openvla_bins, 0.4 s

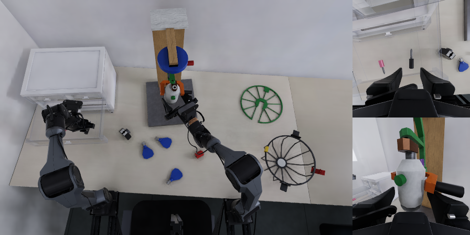R -18 -91 942, -57 -79 23, 80 -48 34, 80. L -422 42 973, -1 25 97, 99 13 -2, 43. Camera 1088, 2 -37 -93

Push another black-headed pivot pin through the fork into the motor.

128 128 129 127 130 128 208 128 128 128 128 128 128 109
